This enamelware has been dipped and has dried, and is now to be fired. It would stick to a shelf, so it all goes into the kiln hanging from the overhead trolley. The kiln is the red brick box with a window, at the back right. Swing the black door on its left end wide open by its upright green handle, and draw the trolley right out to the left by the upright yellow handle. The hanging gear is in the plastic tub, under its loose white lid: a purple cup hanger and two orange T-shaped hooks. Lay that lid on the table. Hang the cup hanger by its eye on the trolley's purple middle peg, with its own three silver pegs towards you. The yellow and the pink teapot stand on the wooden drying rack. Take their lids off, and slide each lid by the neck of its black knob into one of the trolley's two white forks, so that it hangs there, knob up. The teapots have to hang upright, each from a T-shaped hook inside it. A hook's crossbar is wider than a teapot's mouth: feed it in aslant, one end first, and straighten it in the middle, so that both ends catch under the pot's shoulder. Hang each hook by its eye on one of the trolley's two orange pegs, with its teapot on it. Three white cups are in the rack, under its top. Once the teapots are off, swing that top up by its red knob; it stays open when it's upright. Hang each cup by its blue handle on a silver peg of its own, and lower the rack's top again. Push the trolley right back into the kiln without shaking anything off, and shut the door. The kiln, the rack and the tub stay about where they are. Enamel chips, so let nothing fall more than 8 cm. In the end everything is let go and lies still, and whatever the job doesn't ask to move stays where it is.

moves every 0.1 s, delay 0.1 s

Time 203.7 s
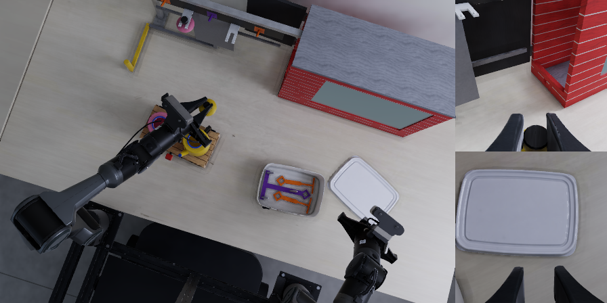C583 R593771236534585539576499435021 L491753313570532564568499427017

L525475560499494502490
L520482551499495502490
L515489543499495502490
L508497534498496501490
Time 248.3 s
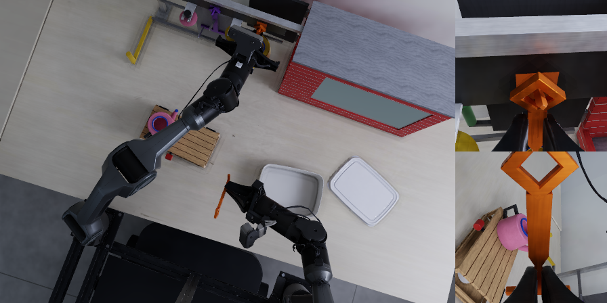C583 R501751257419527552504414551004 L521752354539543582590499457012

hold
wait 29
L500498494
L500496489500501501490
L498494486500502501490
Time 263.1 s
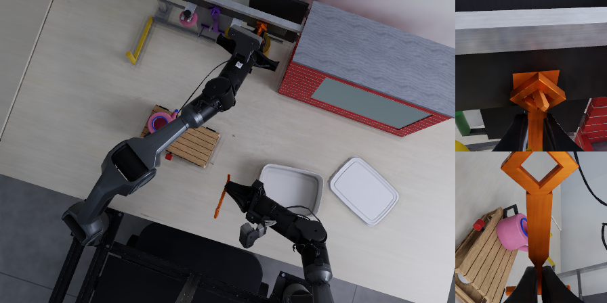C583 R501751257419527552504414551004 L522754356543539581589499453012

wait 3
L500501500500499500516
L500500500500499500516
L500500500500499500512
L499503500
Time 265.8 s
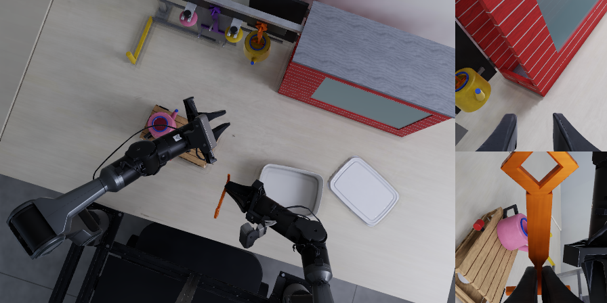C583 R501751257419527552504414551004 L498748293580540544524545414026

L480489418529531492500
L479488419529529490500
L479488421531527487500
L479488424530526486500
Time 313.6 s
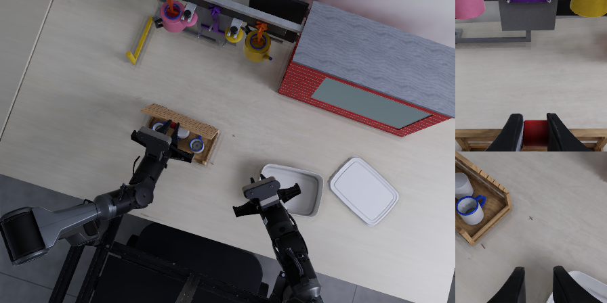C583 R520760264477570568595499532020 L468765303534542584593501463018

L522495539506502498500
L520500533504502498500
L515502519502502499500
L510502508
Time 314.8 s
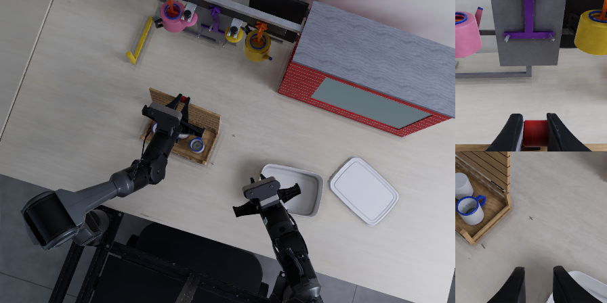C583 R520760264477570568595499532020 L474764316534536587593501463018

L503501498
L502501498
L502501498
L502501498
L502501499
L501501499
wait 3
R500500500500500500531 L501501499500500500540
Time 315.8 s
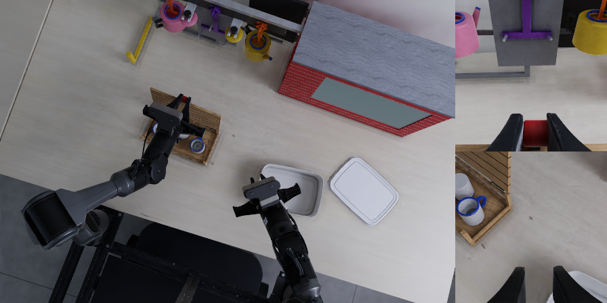C583 R520760264477570568595499532020 L474764316535536587593501462018

R500500500500500500531 L501501499500501500540
R500500500500500500518 L498499501501500500540
L495495504502498499526
L494495505502497499513
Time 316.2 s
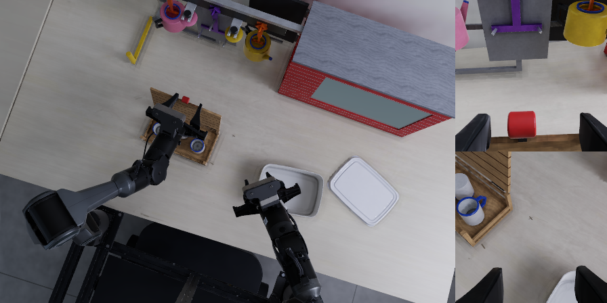C583 R520760264477570568595499532050 L476765314537538585591501459068

L495495504502497499500
L496495503501498499500
L496496503
L497498502
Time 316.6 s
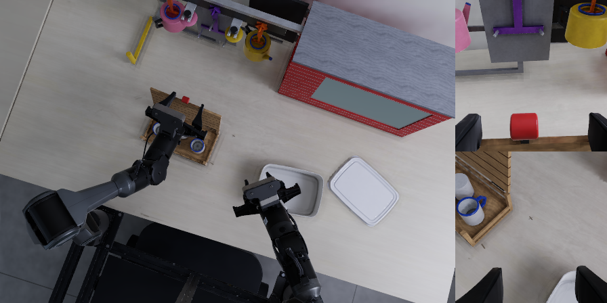C583 R520760264477570568595499532050 L476765315537537585592501460076

L498498501
hold
L496494488
L492490476
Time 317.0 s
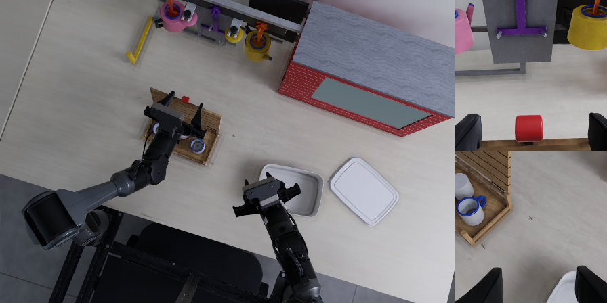C583 R520760264477570568595499532050 L475764315536537586592501461076

L496482475507506501500
L503475479513511502500
L513471493519516502500
L521468504522520501500
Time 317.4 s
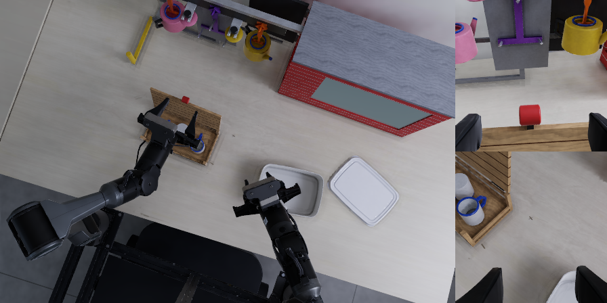C583 R520760264477570568595499532050 L474757308543528586589506454076

L526469509522522501500
L527470510521523501500
L529472509519524502500
L530471509518525502500
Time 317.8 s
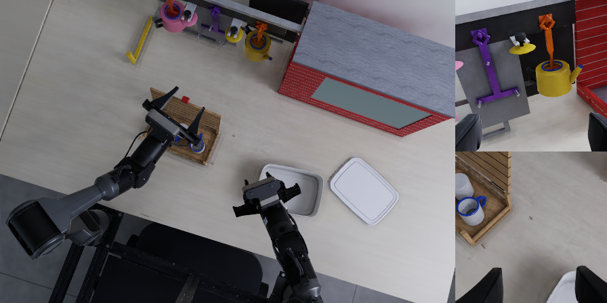C583 R520760264477570568595499532050 L480747313562509578575520437076

L530471509517526504500
L529472508517527505500
R486508506494501501500 L528474508517527508500
R473516512489502501500 L528475508517527511500
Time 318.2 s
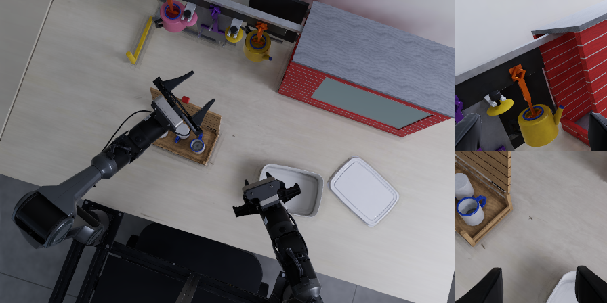C583 R519760264477570568595500532050 L488737317579498561557535426076

R456528520484507500500 L527477508519527515500
R446536525481511498500 L525478508520527518500
R442540529484516497500 L521484506518522518500
R441541530488519496500 L517489505516518518500
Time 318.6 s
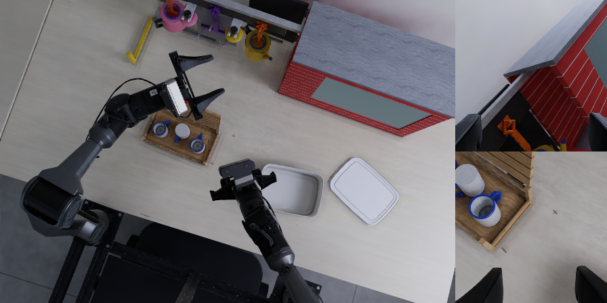C583 R504770272482581556597504525050 L497727321594500534527559424076

R443539529495522496500 L511497503509510512500
R446537528500523496500 L505502502503505507500
R458529522503520497500 L502505502
R470521517504517498500 L501505503
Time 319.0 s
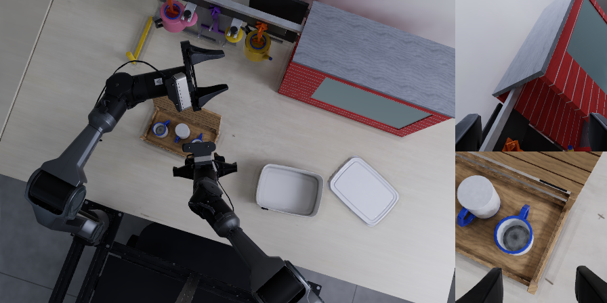C583 R484784282498585553600501502050 L500724321597509522510570429076

R486510510503510498500 L501504503
R496503505502505499500 L501503504
R502499501 L501502503
R503498500 L500502502
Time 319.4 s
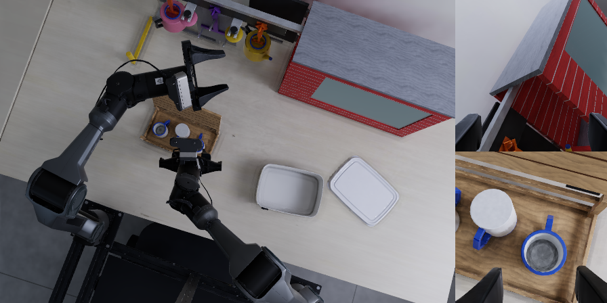C583 R478788286504583555600500492050 L501725321597509522509569429076

R502499499
R502499499
R502499499
hold
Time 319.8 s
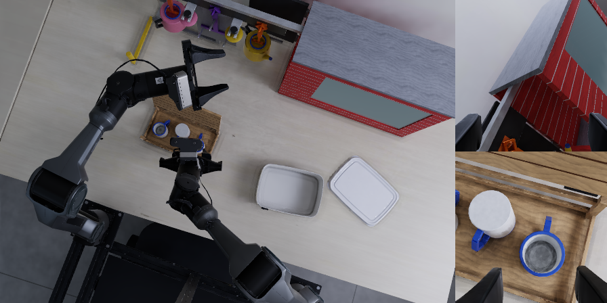C583 R478788286505583555600500492050 L501725322597510522509569428076

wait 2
R503507506500501500500
R506515513
R506520516
R505523518
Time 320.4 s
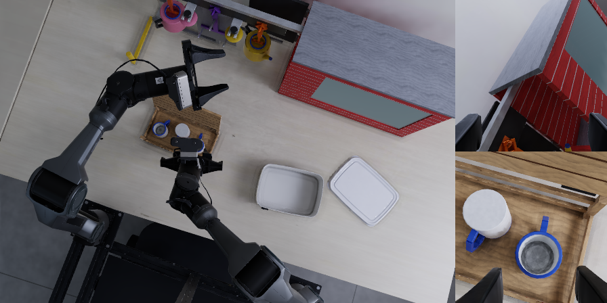C583 R479791286507583555600498491050 L501725322597510522509569428076

R502520518
R499517517
R498510513
R498505509
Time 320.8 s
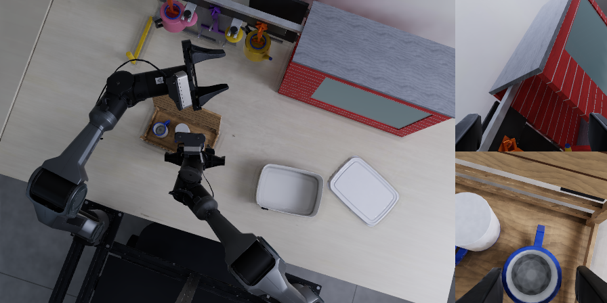C583 R481797290508584554600497491050 L501725322597510522509569428076

R499501506
R499500505
R499500505
R499501505
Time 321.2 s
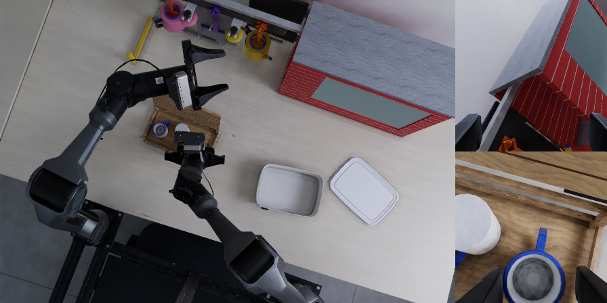C583 R480798291507583555600498491050 L501725322597510522509569428076

R500500504
R500501503
hold
hold
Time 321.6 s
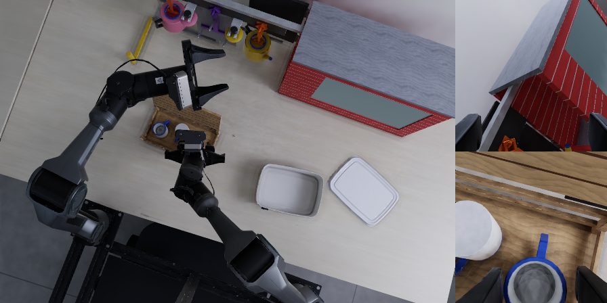C583 R480798292506583555600499491050 L501725322597510522509569428076

hold
hold
hold
R500500500500500499480
R500500500500500499480
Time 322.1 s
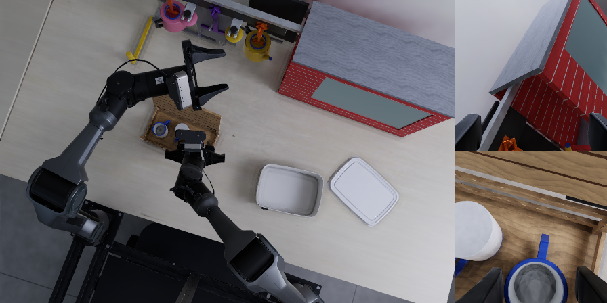C583 R480798292506583555600499491042 L501725322597510522509569428076

R500500499500500499490
R501500499500501499492
R501500499500501500492
R501500499500500500492
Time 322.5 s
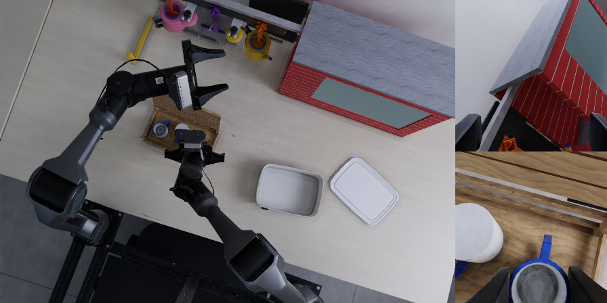C583 R480798293506583555600499491040 L501725322597510522509569428076

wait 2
R499486496
R498472494
R504456492501499500490
R509446491502498501490
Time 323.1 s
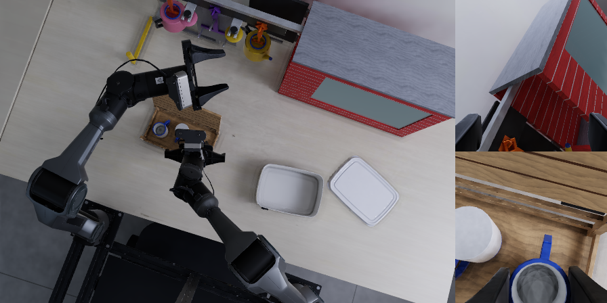C583 R481792292507583555599498490040 L501725322597510522509569428076

R524449487506494504490
R539459481509490505490
R552467480513488509490
R557466484517487512490
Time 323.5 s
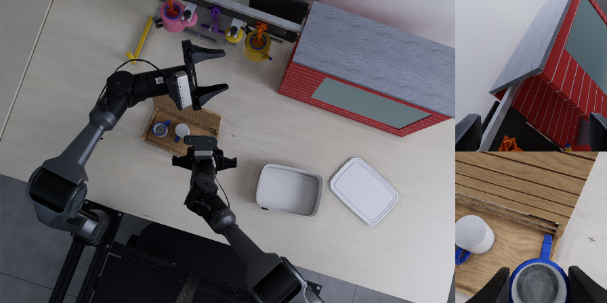C583 R492777286499578562600503498040 L501725322597510522509569428076

R554456497522487517490
R549447508525488520490
R536439525527487520490
R526435536528486518490
